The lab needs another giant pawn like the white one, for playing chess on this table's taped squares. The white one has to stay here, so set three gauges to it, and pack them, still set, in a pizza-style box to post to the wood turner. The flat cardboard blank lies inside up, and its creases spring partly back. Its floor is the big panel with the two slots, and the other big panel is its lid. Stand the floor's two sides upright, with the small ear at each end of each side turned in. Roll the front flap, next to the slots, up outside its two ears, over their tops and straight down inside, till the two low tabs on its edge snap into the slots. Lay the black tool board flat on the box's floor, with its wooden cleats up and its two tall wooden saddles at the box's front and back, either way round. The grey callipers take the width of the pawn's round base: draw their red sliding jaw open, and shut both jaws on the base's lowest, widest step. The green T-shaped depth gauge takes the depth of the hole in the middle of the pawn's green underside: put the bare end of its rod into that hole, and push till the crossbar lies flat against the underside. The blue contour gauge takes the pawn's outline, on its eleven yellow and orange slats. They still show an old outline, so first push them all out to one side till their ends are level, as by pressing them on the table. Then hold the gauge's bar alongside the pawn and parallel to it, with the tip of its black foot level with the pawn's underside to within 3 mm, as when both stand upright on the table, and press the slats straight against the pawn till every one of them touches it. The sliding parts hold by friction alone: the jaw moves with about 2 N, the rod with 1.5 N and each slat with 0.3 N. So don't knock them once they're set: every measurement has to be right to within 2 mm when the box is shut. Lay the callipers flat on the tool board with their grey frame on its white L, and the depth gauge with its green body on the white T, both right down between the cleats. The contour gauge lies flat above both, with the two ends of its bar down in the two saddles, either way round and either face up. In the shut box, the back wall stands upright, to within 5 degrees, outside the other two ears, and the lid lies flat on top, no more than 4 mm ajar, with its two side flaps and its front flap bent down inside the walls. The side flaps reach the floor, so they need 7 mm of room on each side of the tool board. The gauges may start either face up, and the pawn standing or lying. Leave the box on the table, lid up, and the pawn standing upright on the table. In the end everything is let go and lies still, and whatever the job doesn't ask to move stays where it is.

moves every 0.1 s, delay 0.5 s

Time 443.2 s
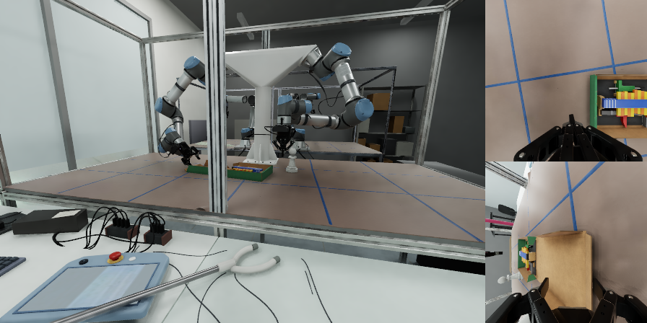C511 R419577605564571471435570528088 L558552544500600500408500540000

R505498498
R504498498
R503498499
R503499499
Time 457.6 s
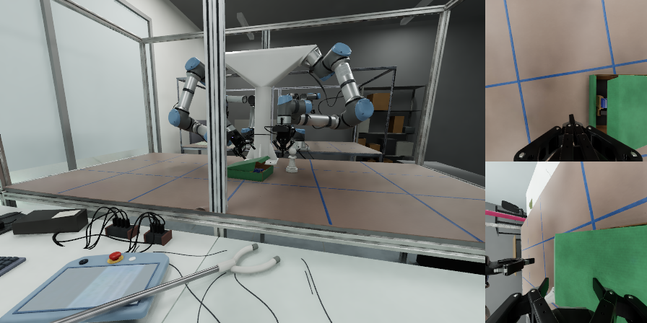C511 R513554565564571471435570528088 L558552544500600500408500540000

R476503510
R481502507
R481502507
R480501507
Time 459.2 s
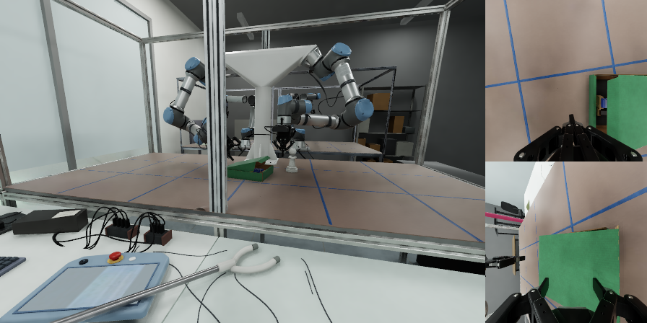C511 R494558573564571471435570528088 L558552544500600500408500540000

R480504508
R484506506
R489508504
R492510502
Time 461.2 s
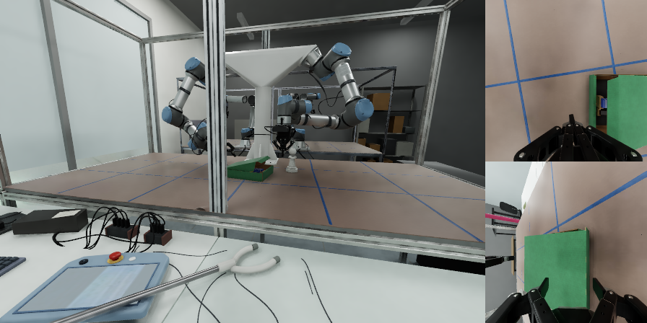C511 R483568578564571471435571528088 L558552544500600500408500540000

R502502499
R502502499
R502502499
R502503499
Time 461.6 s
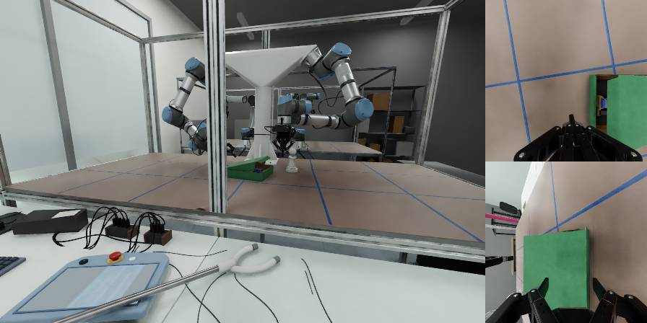C511 R484569577564571471435571528088 L558552544500600500408500540000

R502502499
R502502499
hold
hold
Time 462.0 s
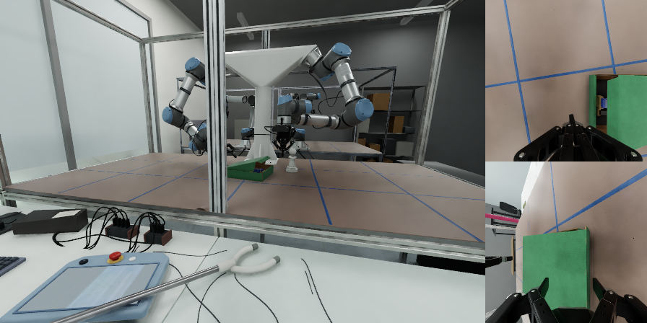C511 R484569577564571471435571528088 L558552544500600500408500540000

hold
hold
hold
L495503503
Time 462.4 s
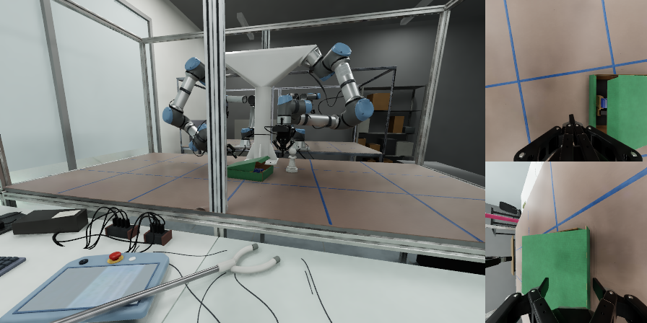C511 R485570577564571471435571528088 L558552544500600500408500540000

L490506505
L485508508
L482510510
L481511511
L480511511
L482510510
L482510510
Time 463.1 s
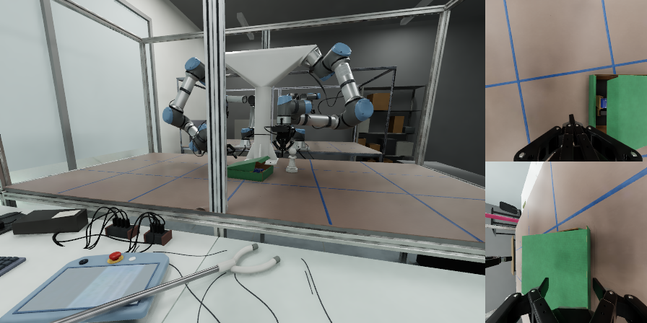C511 R485570577564571471435571528088 L558552545500600500408500540000

L482510510
L481510510
L480511511
L480511511
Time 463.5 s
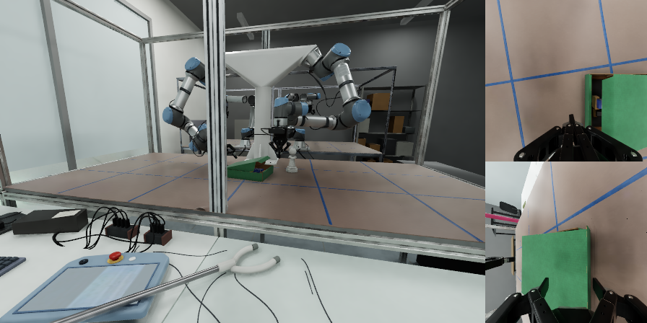C511 R485570577564571471435571528088 L553555547500600500408500540000

L480511511
L483509509
L484510509
L484512508
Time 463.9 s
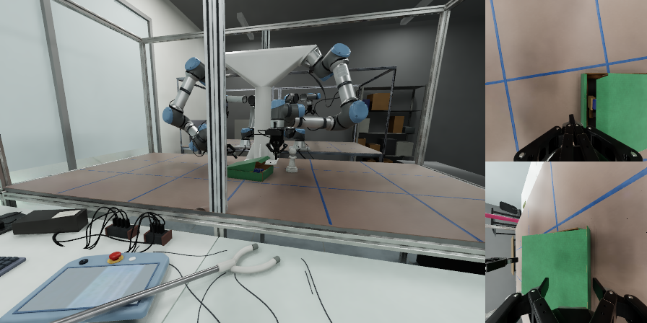C511 R485570577564571471435571528088 L549557549500600500408500540000

L485512508
L486510507
L488507506
L490505505
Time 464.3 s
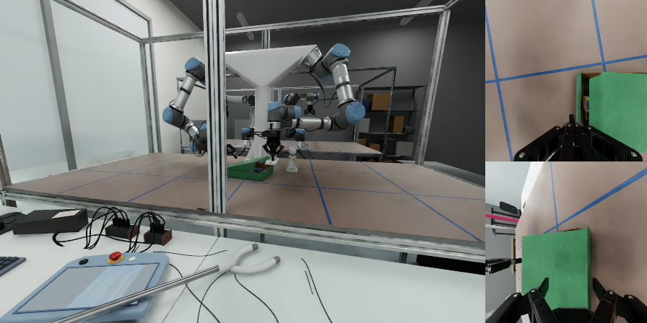C511 R485570577564571471435571528088 L545559551500600500408500540000

L491503505
L491505505
L490506505
L490508505
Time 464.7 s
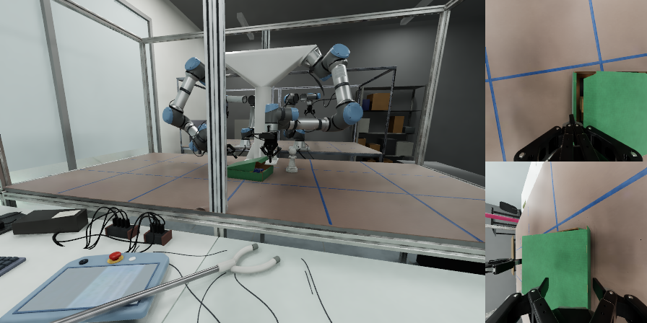C511 R485570577564571471435571528088 L541562553500600500408500540000

L490509505
L489508505
L490507505
L490506505
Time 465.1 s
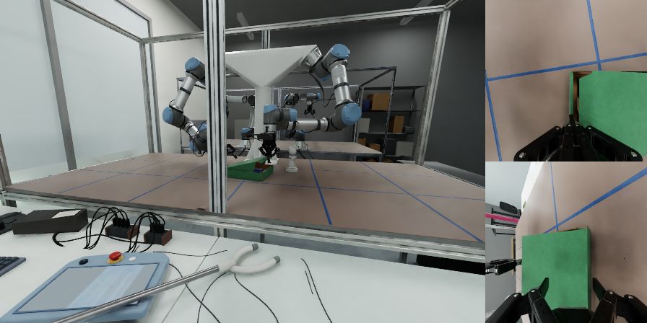C511 R485570577564571471435571528088 L539563554500600500408500540000

L490506505
L497500502
L504495498
L508483497
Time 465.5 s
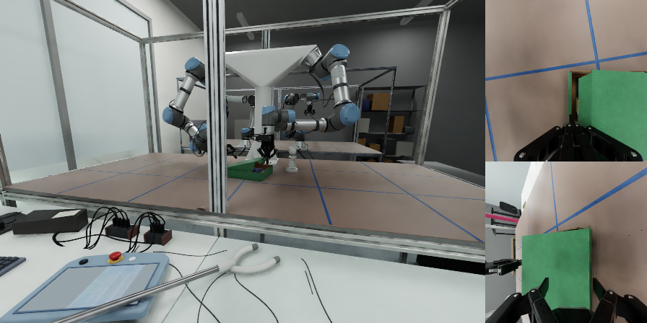C511 R485570577564571471435571528088 L537565555500600500408500540000

L510472496
L509461495
L506453497
L503461498
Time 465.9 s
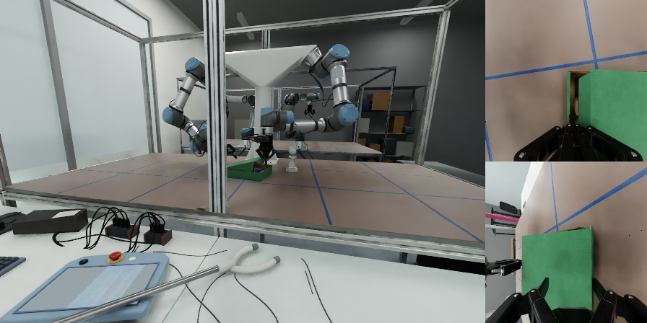C511 R485570577564571471435571528088 L535566556500600500408500540000

L502472499
L500483500
L499491500
L499495500
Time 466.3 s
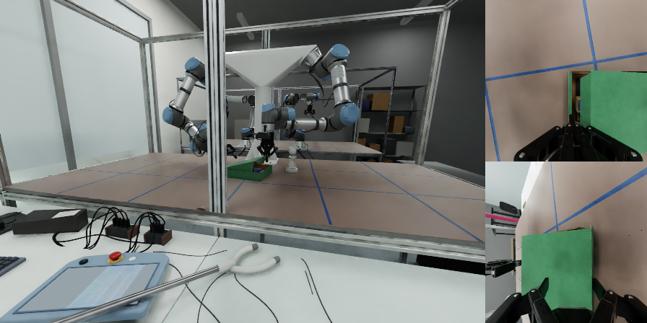C511 R485570577564571471435571528088 L537560555500600500408500540000

L499497499
L499498499
hold
hold
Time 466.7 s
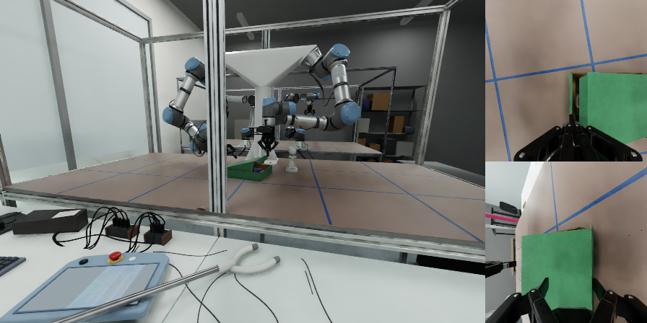C511 R485570577564571471435571528088 L538553555500600500408500540000

hold
hold
hold
L497503502501500503540
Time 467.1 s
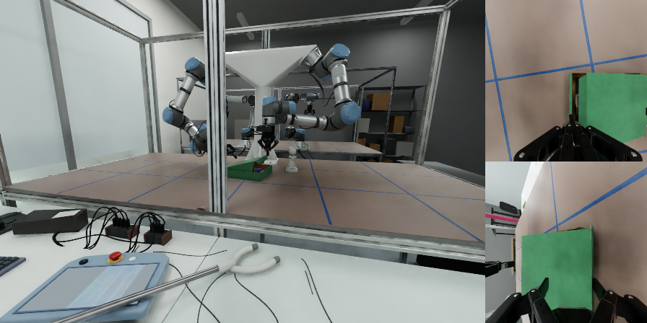C511 R485570577564571471435571528088 L538552555500600500408500540000

L495506503502500505540
L492508504503500507540
L492510504504500509540
L491511505505500509540
L491511505505500510540
L490511505505499510540
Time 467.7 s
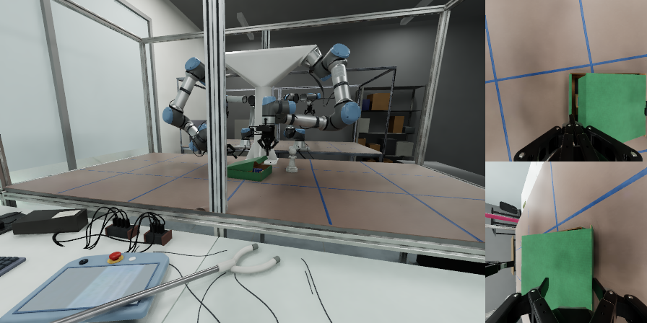C511 R485570577564571471435571528088 L537552555499600500408499540000

L490511505505499510540
L490511505505499510533
L490511505505500510519
L490512505505500510509
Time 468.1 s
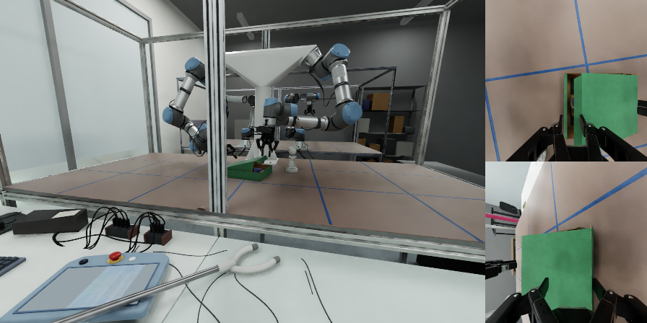C511 R485570577564571471435571528088 L535554556492600503409492540040

L491512505505500510507
L493515504504500507500
L495518503503500505500
L497521502502500503500
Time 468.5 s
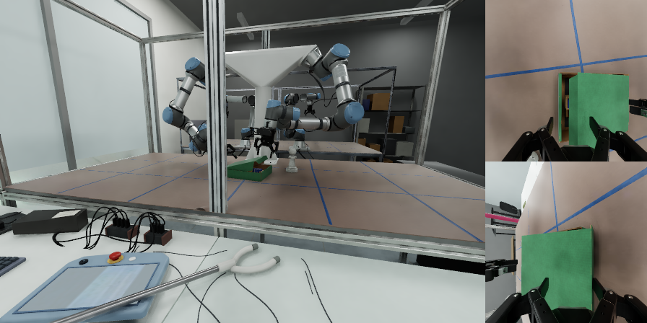C511 R485570577564571471435571528088 L532556557484598507410482539080

L498523502
L499522503
L500521503
L500519502
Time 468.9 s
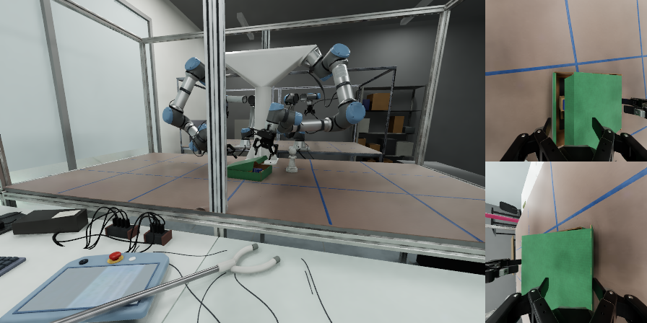C511 R485570577564571471435571528088 L529559558476596511412473539087

L500518502
L500516502
L499515502
L499514502
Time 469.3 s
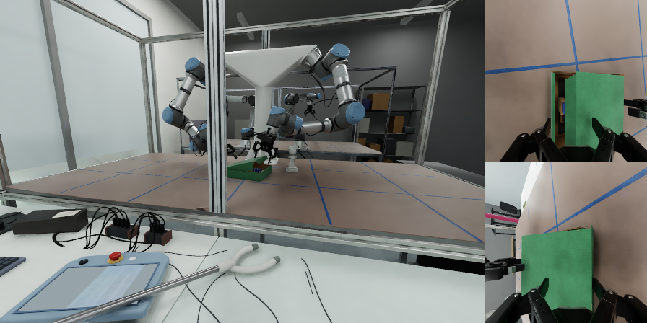C511 R485570577564571471435571528088 L528563558474596512412471538087

L499513502
L499511502
L500510502
L500509502
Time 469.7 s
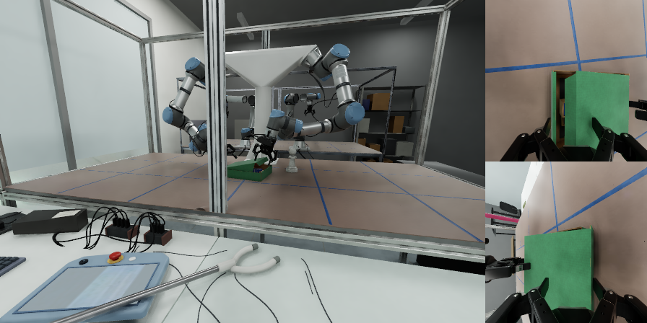C511 R485570577564571471435571528088 L528567558474596512412471538087

L500509502
L500508502
L499507502
L499507502
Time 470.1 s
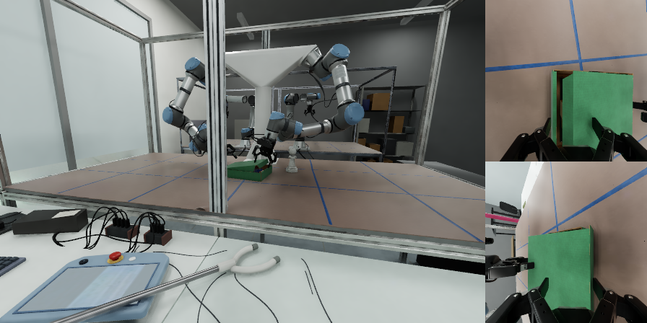C511 R485570577564571471435571528088 L528570558474596512412471538087

L499506502
L500506502
L500506502
L500505502
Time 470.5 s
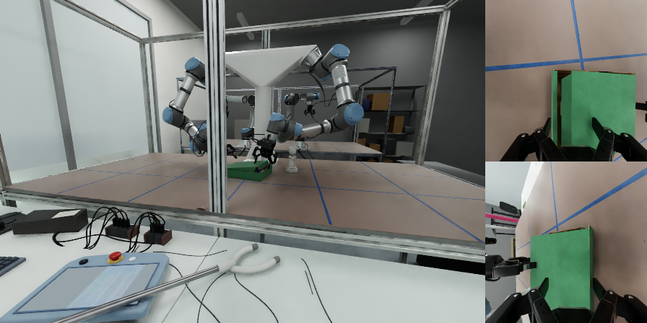C511 R485570577564571471435571528088 L528572558474596512412471538087

L500505502
L499505502
L499505502
L499506502
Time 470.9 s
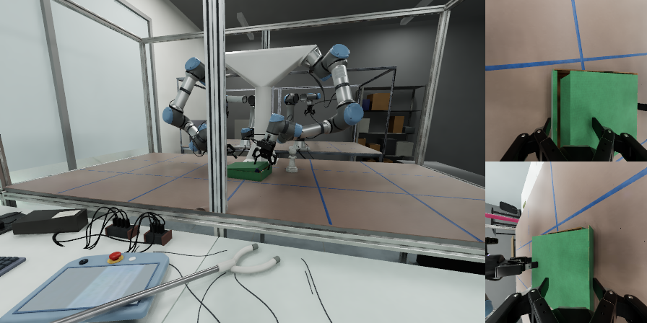C511 R485570577564571471435571528088 L528573558474596512412471538087

L500506502
L500506502
L500505502
L500503502
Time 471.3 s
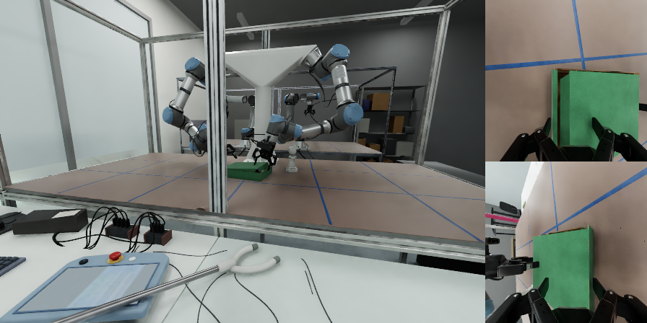C511 R485570577564571471435571528088 L528574558474596512412471538087

L500502502
L500502502
L500502502
hold
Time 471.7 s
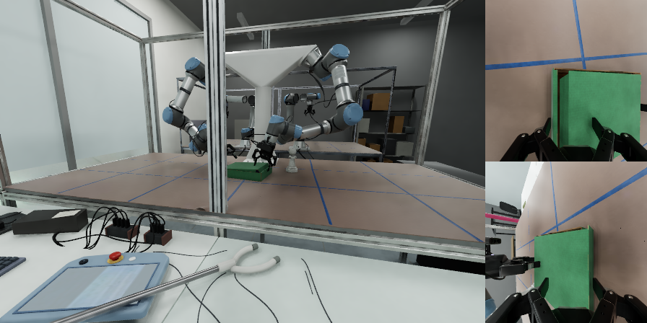C511 R485570577564571471435571528088 L528575558474596512412471538087

hold
hold
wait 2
L500501499
L500502499
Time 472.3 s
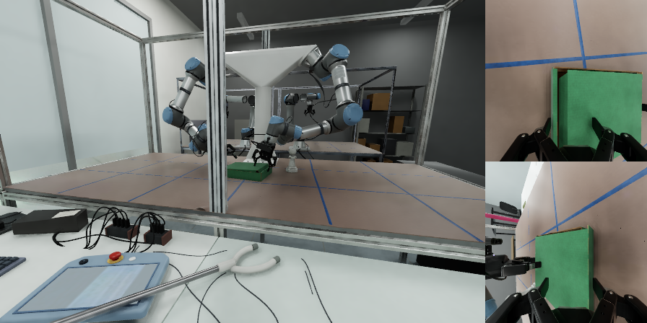C511 R485570577564571471435571528088 L528576559474596512412471538087

L500503499500500501500
L499503499
L499503500
L499503500
L500504500
L500504500
L500504500
L500504500
